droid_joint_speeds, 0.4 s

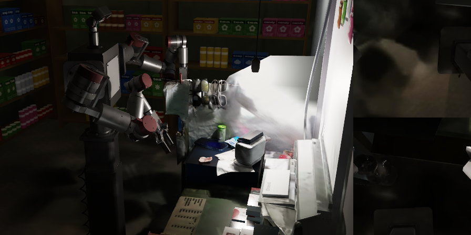R joints 151 -107 -136 -89 10 126 71, 307 -72 44, 51 -2 -86, -4 -100 0, 83. L joints 35 47 -65 -114 -80 129 -68, 325 457 127, 2 -3 -100, -1 -100 2, 82. Camera 511 -1776 832, -10 93 -34, 99 10 0

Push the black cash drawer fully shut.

done
